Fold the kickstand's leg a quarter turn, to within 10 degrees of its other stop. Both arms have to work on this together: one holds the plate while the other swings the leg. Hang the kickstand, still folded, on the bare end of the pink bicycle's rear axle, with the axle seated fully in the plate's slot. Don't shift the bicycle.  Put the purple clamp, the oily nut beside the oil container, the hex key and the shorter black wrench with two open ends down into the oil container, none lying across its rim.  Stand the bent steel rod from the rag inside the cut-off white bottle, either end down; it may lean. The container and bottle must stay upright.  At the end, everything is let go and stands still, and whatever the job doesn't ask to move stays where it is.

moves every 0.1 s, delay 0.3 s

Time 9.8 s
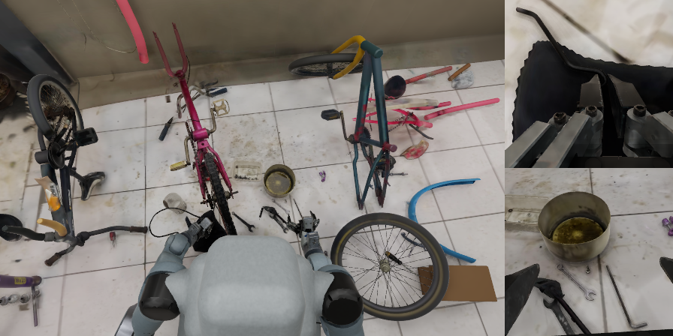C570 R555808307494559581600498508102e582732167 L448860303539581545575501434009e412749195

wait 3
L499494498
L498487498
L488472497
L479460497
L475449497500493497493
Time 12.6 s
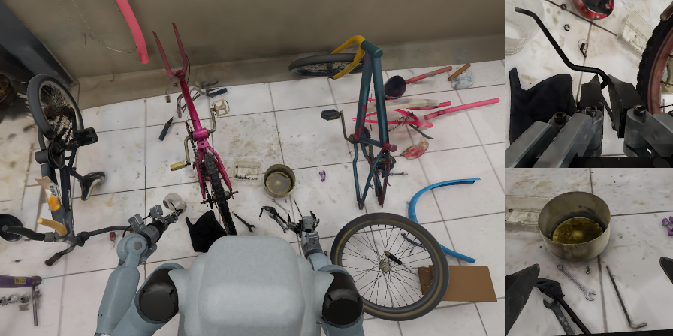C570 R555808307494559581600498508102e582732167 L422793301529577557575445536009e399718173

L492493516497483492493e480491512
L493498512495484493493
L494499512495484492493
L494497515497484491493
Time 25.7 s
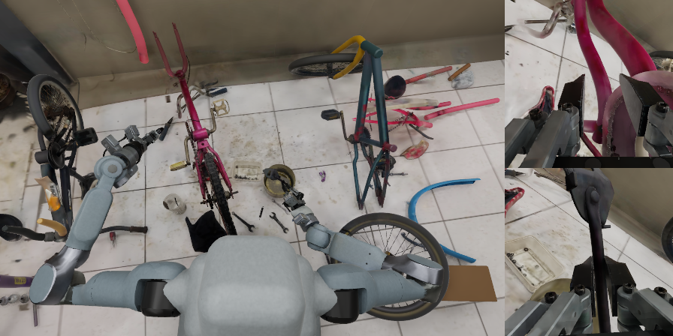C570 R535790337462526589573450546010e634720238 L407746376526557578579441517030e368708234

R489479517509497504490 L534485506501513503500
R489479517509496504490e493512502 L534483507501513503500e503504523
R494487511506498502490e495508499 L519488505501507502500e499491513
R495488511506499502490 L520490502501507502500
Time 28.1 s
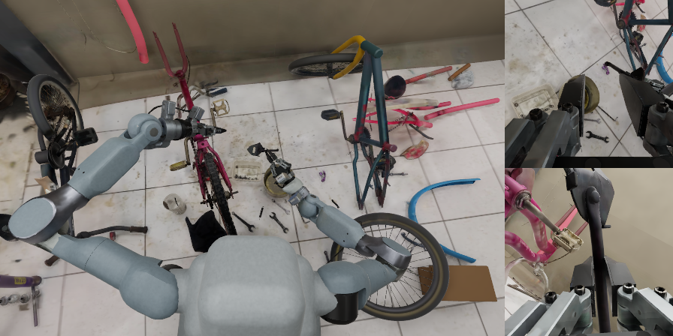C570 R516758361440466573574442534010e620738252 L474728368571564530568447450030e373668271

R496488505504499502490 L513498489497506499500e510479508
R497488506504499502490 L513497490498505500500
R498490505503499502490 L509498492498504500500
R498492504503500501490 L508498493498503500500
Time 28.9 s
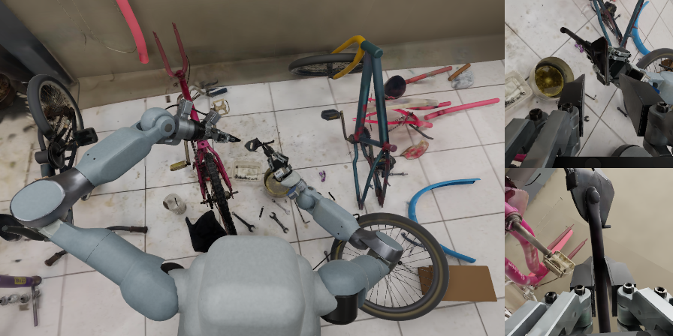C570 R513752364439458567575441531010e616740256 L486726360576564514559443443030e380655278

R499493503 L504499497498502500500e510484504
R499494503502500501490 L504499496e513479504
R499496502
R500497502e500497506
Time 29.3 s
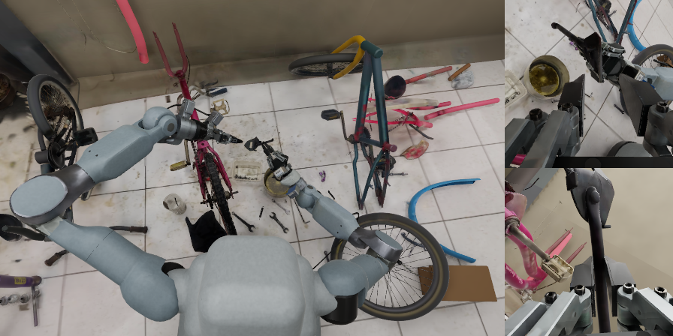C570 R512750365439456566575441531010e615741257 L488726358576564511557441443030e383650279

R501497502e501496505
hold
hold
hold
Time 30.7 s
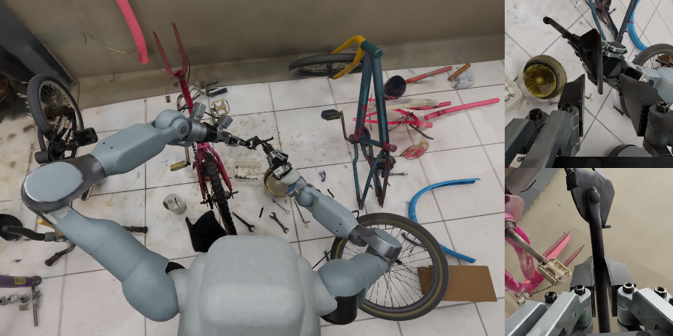C570 R512749365439455565575442530010e615740259 L494732359576564512558442443030e392642285

L503505502
L504504502
L503505502e510493505
L503504502e511491504
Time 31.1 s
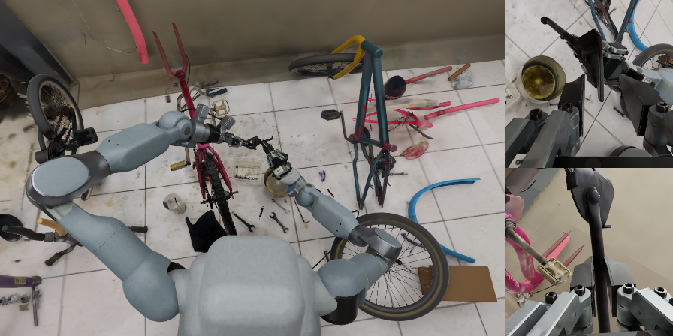C570 R512749365439455565575442530010e615740259 L497734359576564511558442443030e396640287

L500503501500500501470
L499501501500499500470
L499500501500499500481
hold
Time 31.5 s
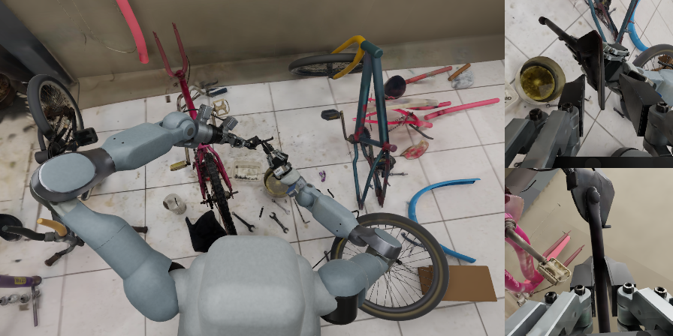C570 R512749365439455565575442530010e615740259 L498735359576565511558442443020e398638289

hold
hold
hold
hold
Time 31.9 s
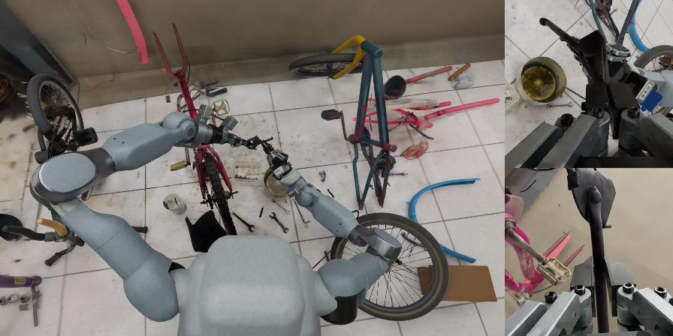C570 R512749365439455565575442530010e615740258 L498735359575565512558442443003e399638289

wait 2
R499502497493502503490
R499505494486504506490
R499505491483505507490
R499504491483504507490
R498504490483504507490
R498503490483505507490
R498503490483505507490
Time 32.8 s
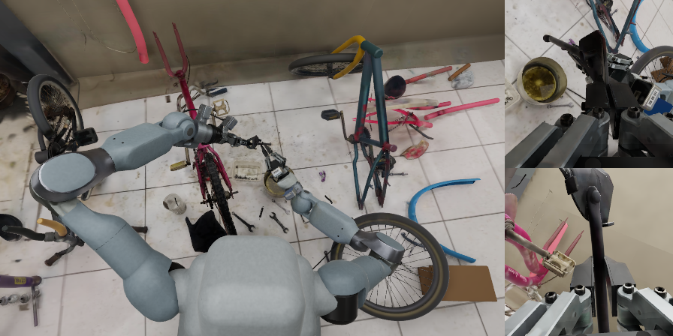C570 R511750363448465578582456536010e617740254 L498735360575565512559442443003e399638289

R498502490483505507490
R498500490484505507490
R498499491484505507490e498506487
R498499491483505507490e497507488
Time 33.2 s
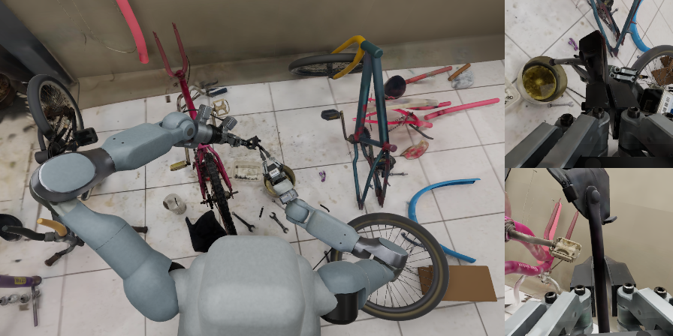C570 R509751359456480588589475539010e619739250 L498736359575565512559442443003e399638289

R498499491483505507490
R498498491484505507490
R497497492484506507490
R497496492484506507490
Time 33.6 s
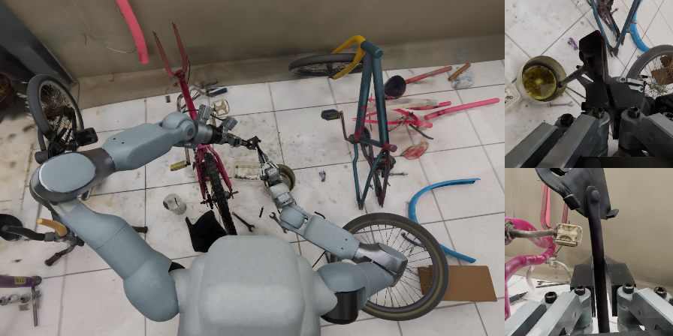C570 R508750356464498593593493536010e617742247 L498736359575565512559442443003e399638289

R497496492484505507490
R497495492484505507490
R497495492484505507490
R496494493484505507490e473520500
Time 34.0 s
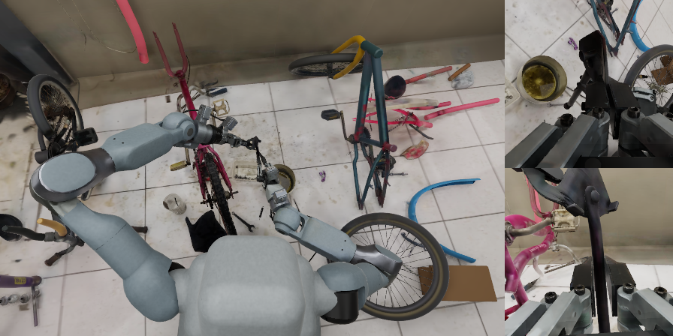C570 R506749353471518594595511528010e613746247 L498736359575565512559442443003e399638289

R496493494484505507490e469521503
R496493494484506508490
R496492495484506508490
R496492496484505507490e469511522
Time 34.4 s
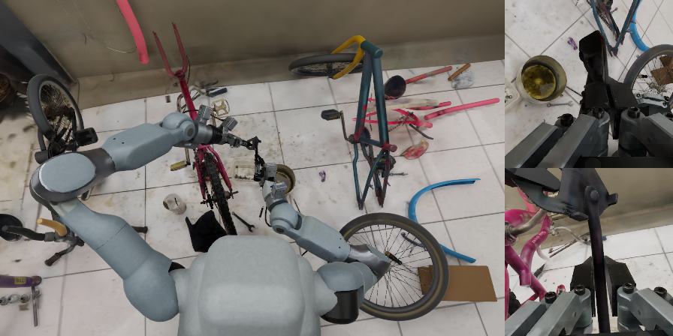C570 R505747351475537589595526516010e604752249 L498736359575565512559442443003e399638289

R497491497484505507490e473505529
R498491498488504505490
R498493500491503504490
R498496501496502503490e498495515
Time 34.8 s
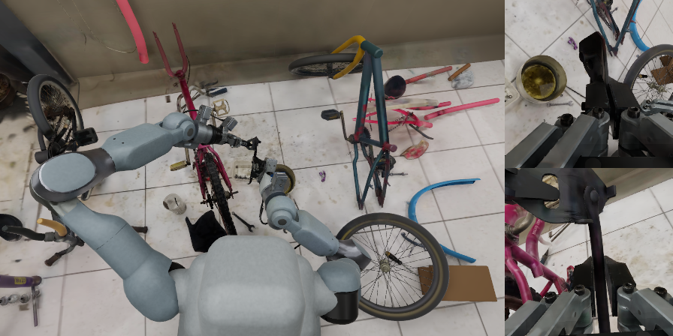C570 R503744349476555580592539501010e592757255 L498736359575565512559442443003e399638289

R499497502e506494510
hold
L500502499
L500502499
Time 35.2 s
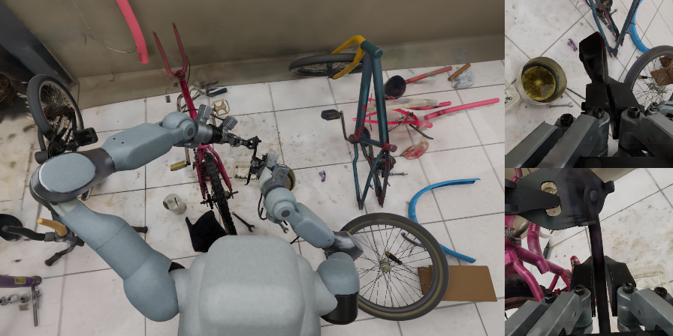C570 R503742349476560576591542495010e588757261 L498735360576564512558442443003e399638289

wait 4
L500501499500501500520
L500501499500501500520
L500501499500500500517
L500500499500500500505
hold
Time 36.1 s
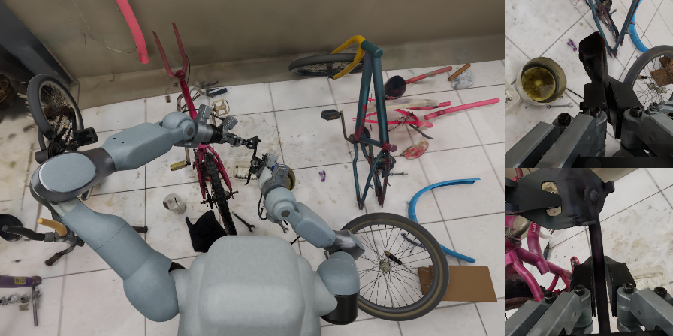C570 R503742349476560576591542495010e589757261 L498735360576564512558442443017e399638289

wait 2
L489490498
L477481496
Re511491510 L473477498
R499505496502495502490e531487497 L476475497
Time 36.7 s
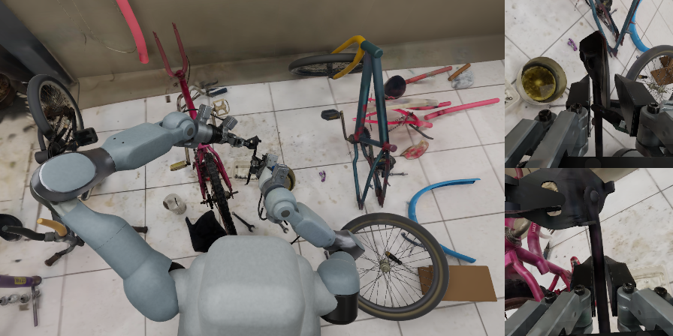C570 R503742349476560576591542495010e590756262 L497734359576564511558442443022e397637287

R497510492505490503490 L478472496e496483478
R500515489504490503490 L479472497e501480479
R499516488505489505490 L479472498
R500516489507488506490 L480470499
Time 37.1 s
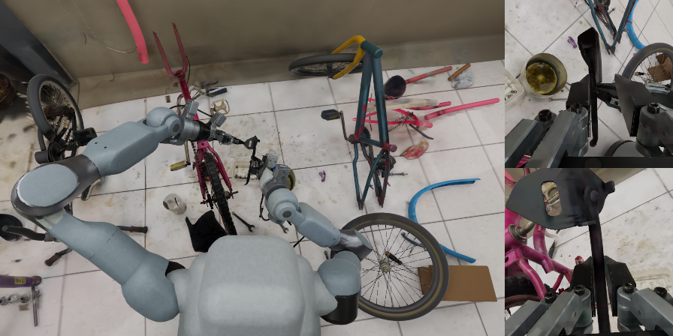C570 R502743348469556577589545504010e598752258 L487724357576564511557441443022e393634279

R502515491503492503490 L487477501
R502517491503492503490 L494490502e514481495
R498514489507488506490 Le521478500
R501524487507486506490 L497502501
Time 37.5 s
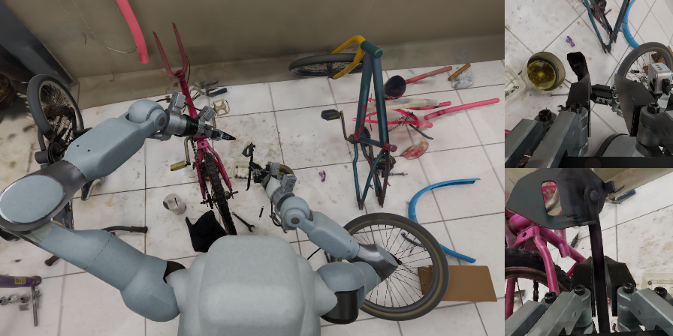C570 R501749343454548574585549521010e614745245 L481713357576564512558442443022e393629273

R501525488506486506490 L497502501
R501525488506486505490 Le515487501
R501525487506486505490 Le520483502
R500525488506486506490 L497501500
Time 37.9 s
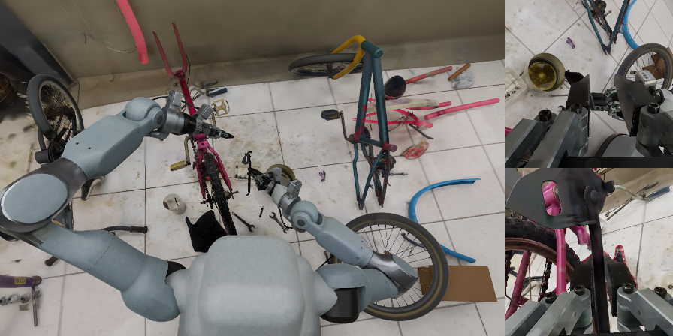C570 R499754337435533568572554543010e623737238 L480713357576564511558442443022e398623272

R500525489507486506490 L497501500
R500524489507486506490 Le513490501
R500523490507487506490 Le517488502
R501515496504493504490 L498502500
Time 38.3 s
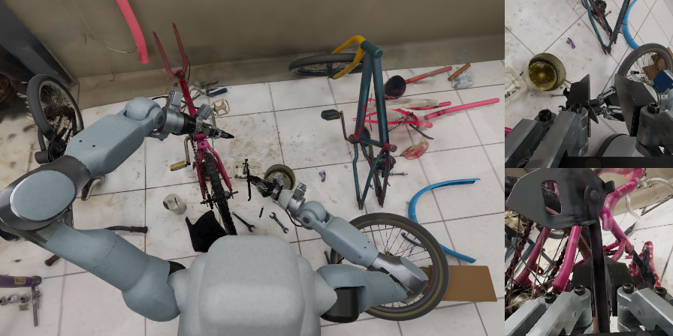C570 R499762331418519554555553564010e626733236 L480713357576564512558442443022e402619272

R500514497503494503490 L498501501
R498510493504491504490
R498513494504491504490 Le515491502
R500509499502496502490 Le518489502
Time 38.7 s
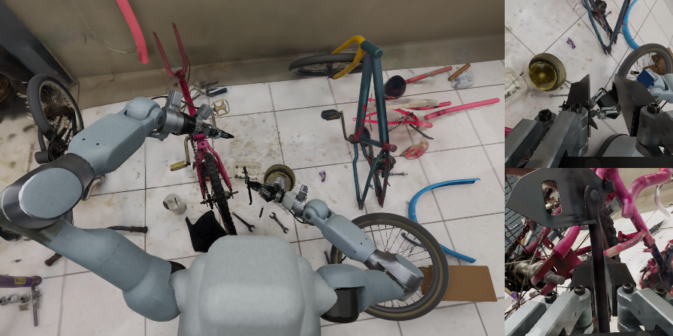C570 R499768327410509543541551576010e624736238 L480713357576564512558442443022e407616273

R500507500502497502490 L498502500
R499504497502496503490 L498501501
R499507498502496502490
R499506498502496502490 Le511494501
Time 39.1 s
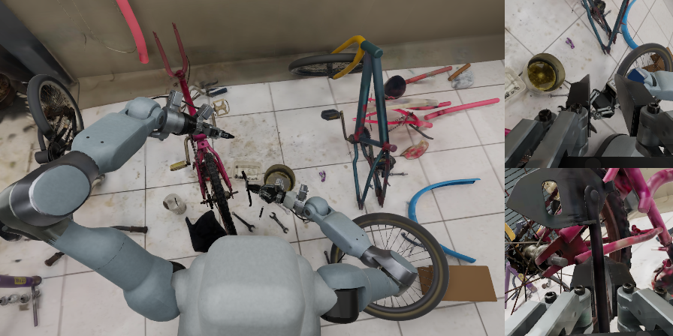C570 R498772325406504534531548582010e622738240 L480713357576564511558442443022e410614273

R499505498502496503490 Le512493501
R499505498502496502490 L498501500
R499505499502497501490
R499502501e495505500
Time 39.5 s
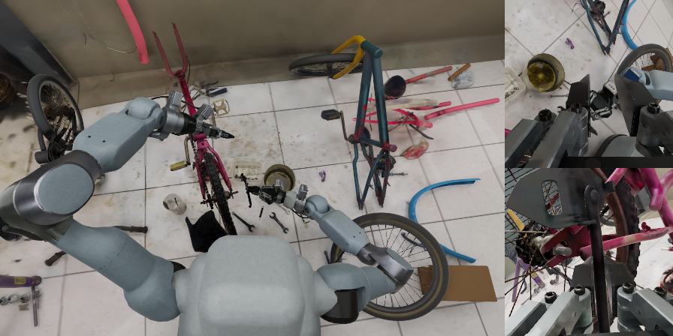C570 R498774323404500528524547585010e620740242 L481713357576564511558442443022e412614274

hold
R500498502
R500499502
hold
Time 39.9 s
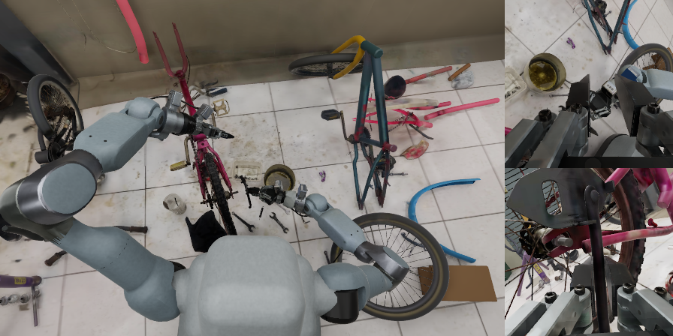C570 R498776323403499525521545587010e618742243 L480713357576564512558442443022e413613274

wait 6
R495508498
R491515496
R489517495
R493511496
R495509497
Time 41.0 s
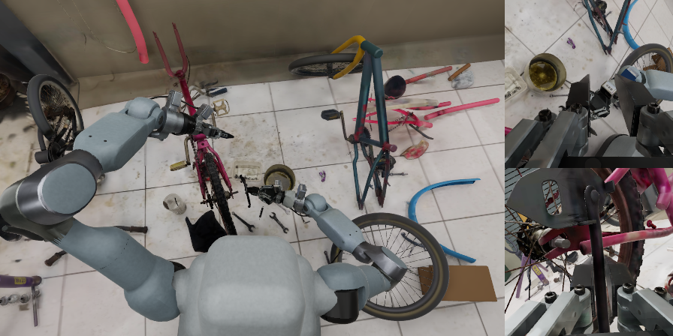C570 R496778323403498525522545587010e616743243 L480713357576564512558442443022e413613274

R495510497
R494510496500501500490
R495508497
R495508497
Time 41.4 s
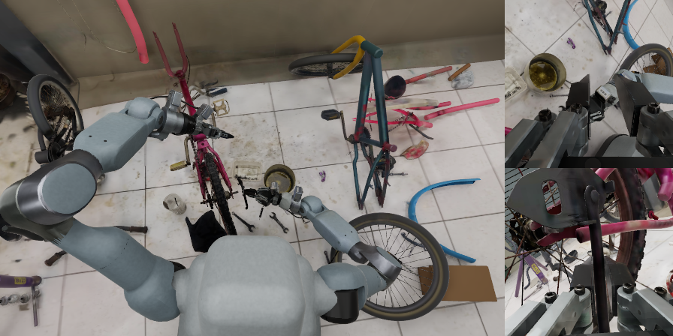C570 R494782322403498525522545587010e614746243 L480713357576564512558442443022e413613274

R496508497
R496508497
R496506498
R497504498
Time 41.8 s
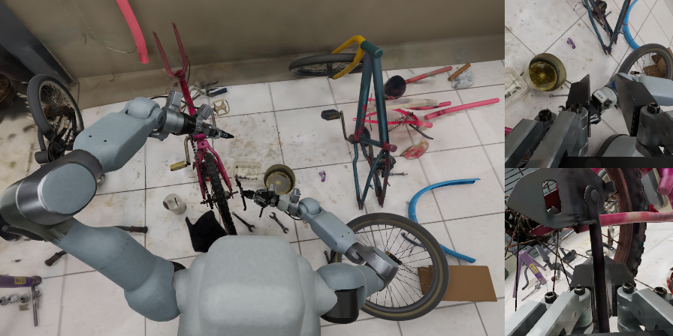C570 R492784321404498526523545586010e612747243 L480713357576564512558442443022e413613274

R499502498
hold
hold
hold
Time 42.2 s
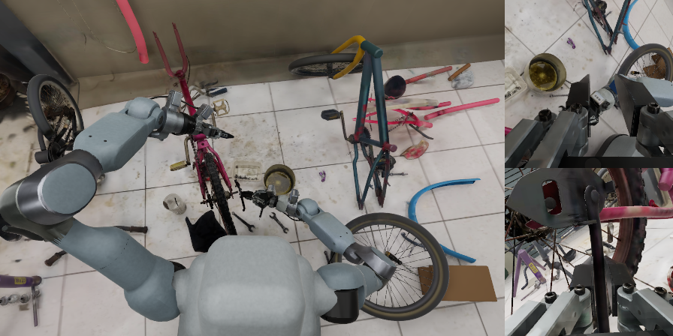C570 R491786321404498526523545586010e611748243 L480713357576564512558442443022e413613274

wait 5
R498500499501499498490
R497501497500499497490
R496499498
R496499498
R497499499
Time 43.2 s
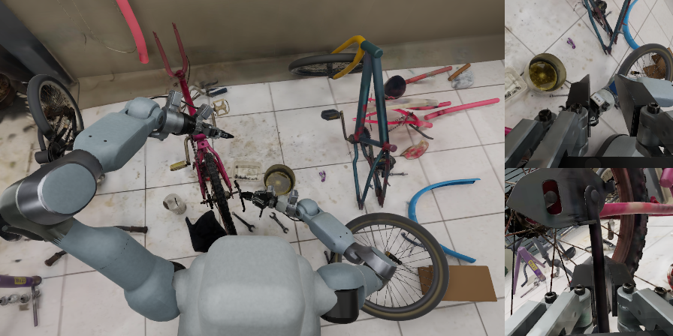C570 R491787320403500525523544587010e611748243 L480713357576564512558442443022e413613274

R497499500
R496499500
R496500500
R496500500
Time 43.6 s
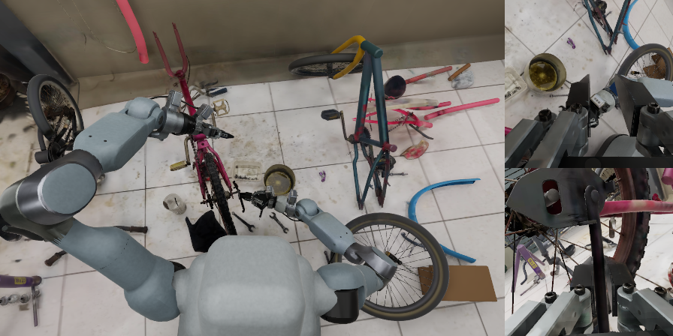C570 R490786320403501525523544587010e611748243 L480713357576564512558442443022e413613274

R497500500
R496501499
R496502499500501501490
R496502498500502501490
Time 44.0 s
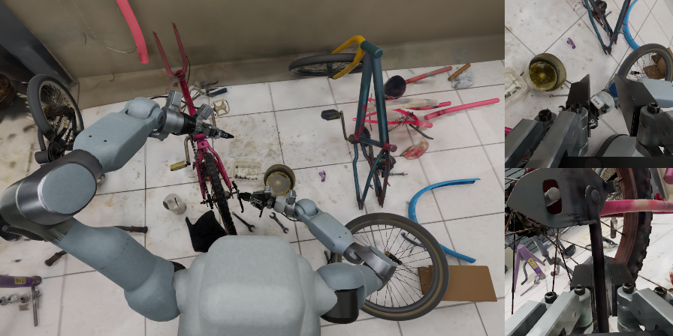C570 R489786319403501525523545587010e611748243 L480713357576564512558442443022e413613274

R496503497500503500490
R496501497
R496500497500501500490
R497499499
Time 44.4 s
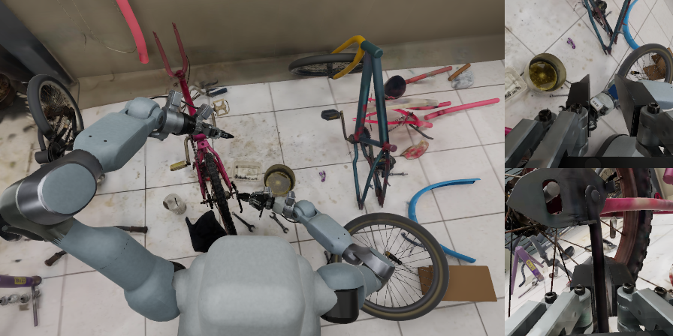C570 R487787319404500528525544586010e610749243 L480713357576564512558442443022e413613274

R497499499
R498499500
hold
hold
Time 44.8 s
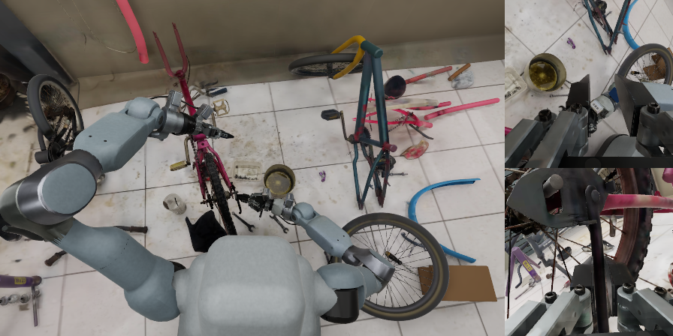C570 R486788318404501529526544586010e610749242 L480713357576564512558442443022e413613274

hold
R499500499500500500517
R499500500500500500517
R499500500500500500515
R500501500500500500505
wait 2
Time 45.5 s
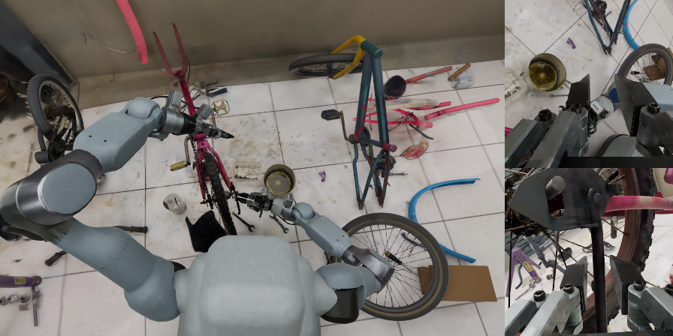C570 R486787318404500529526544586025e610749242 L480713357576564512558442443022e413613274

hold
R511501498
R521501495
R530500494
R530497495
R523497497
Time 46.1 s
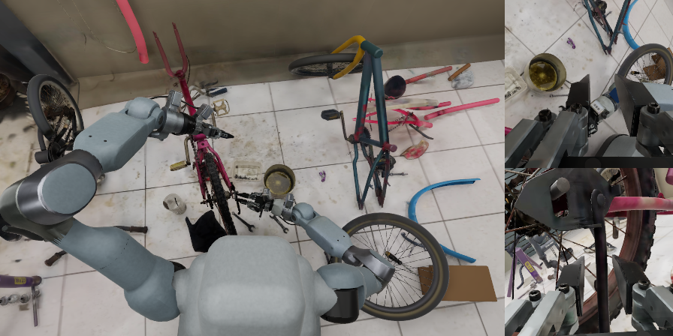C570 R489787317404500528525544586025e612748241 L480713357576564512558442443022e413613274

R518497497
R516496497
R515497498
R512498499
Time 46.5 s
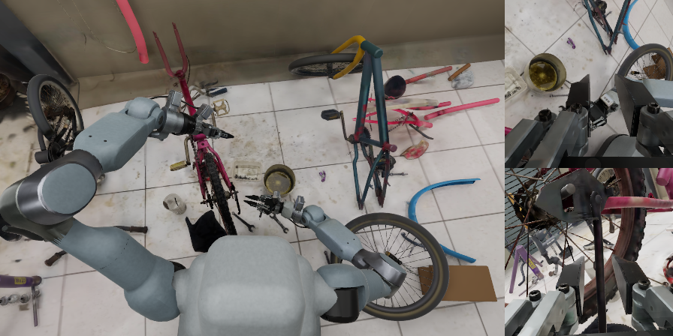C570 R498786315404500528526544586025e617743238 L480713357576564512558442443022e413613274

R510498499
R509498499
R509498500
R509498500
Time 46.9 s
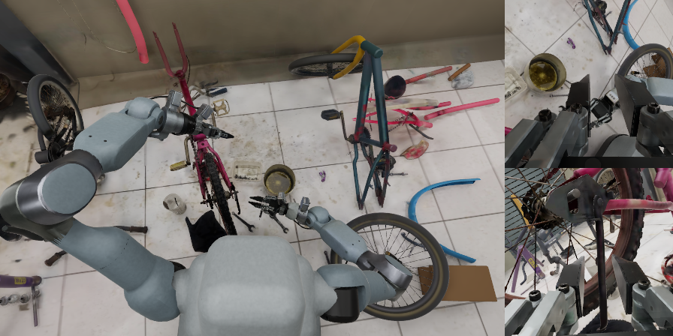C570 R503785313404500529526544586025e620741236 L480713357576564512558442443022e413613274

R509498500
R506498500e501499494
R503499500e500501495
hold
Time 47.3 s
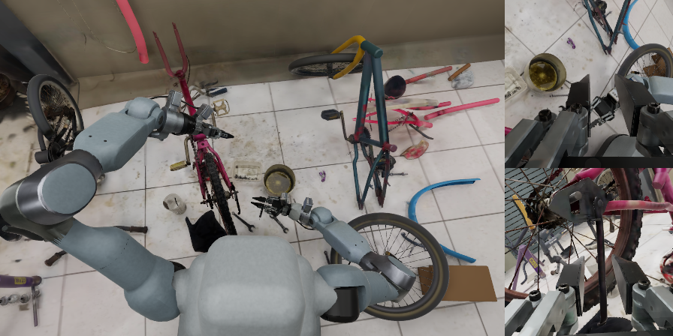C570 R506785313404500529526544586025e621739235 L480713357576564512558442443022e413613274

hold
hold
R508512498499502494500
R516525494498504488500
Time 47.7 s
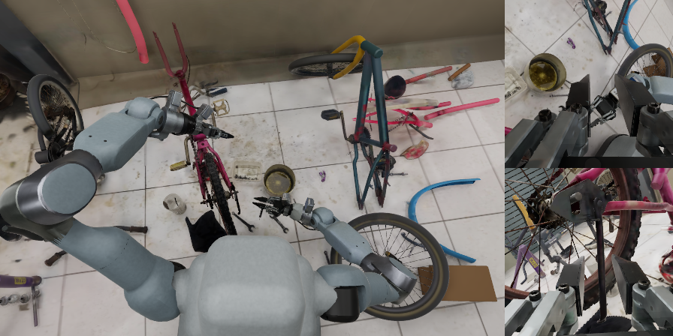C570 R507785313404500529526544586025e622738234 L480713357576564512558442443022e413613274

R518526492498504488500
R516525491498503488500
R517528491498503487500
R516525491498503488500
R516526490498503488500
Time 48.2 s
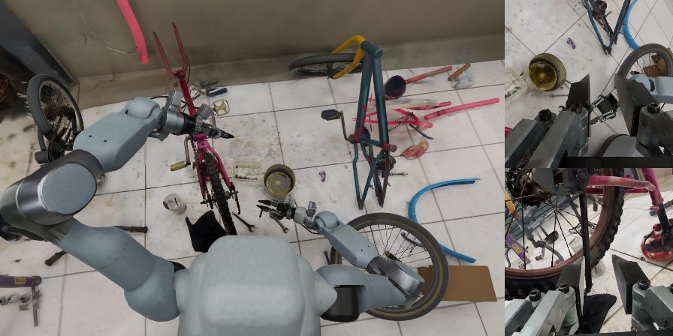C570 R512794311407517534538541583025e626734231 L480713357576564512558442443022e413613274

R517529490498503487500
R516526491498503488500
R516525490498503488500
R518528490498504487500e504493491
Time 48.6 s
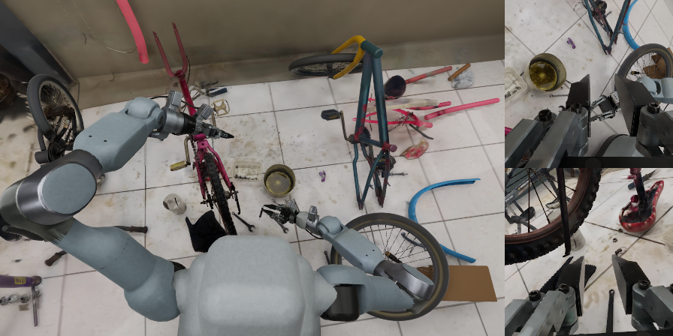C570 R519805308414534538549535580025e629729229 L480713357576564512558442443022e413613274

R516526490498503489500e502496491
R516525491498503489500
R519528493498504486500
R517524493498503488500
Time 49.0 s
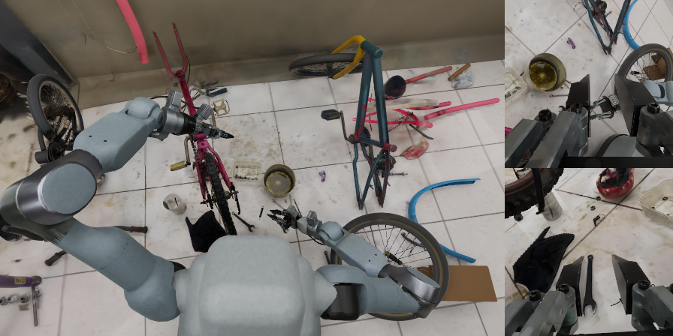C570 R524816303423549540558529576025e631726227 L480713357576564512558442443022e413613274

R515524490498503489500
R519529491498504487500
R516526489498503488500
R514525490498503488500
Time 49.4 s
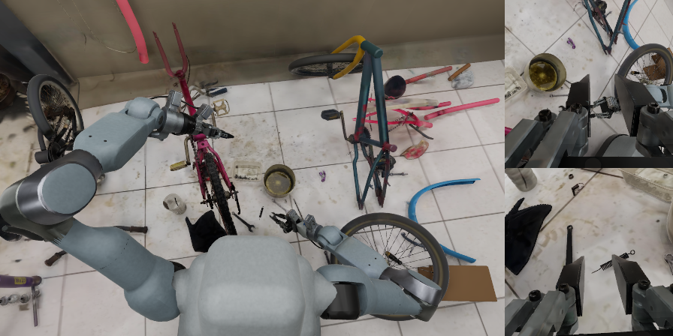C570 R531826302435563543566519572025e631725225 L480713357576564512558442443022e413613274

R514526491498503488500
R513524491498503490500
R508514494499502494500
R508513495499501494500
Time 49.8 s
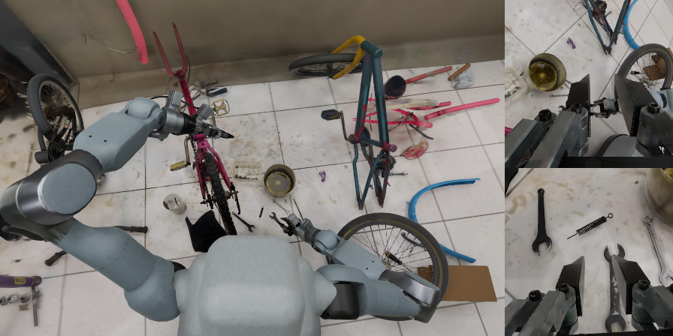C570 R537837298450575543572509568025e630726224 L480713357576564512558442443022e413613274

R508513495499501494500
R507513495499502495500e495507494
R507511496499502495500e495506494
R507509497499502496500
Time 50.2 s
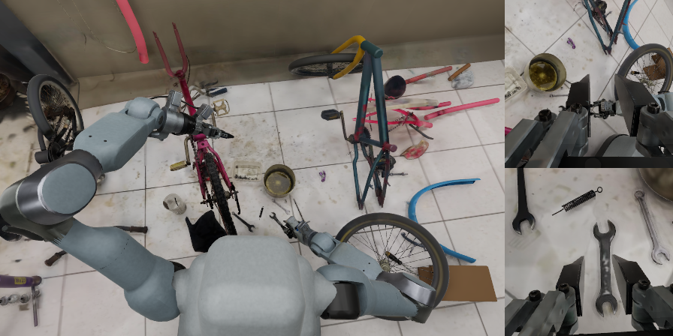C570 R540842297458580543575503567025e629729223 L480713357576564512558442443022e413613274

R506507500500501497500
R506507499500501497500
R506507498500501496500
R505507498500501496500
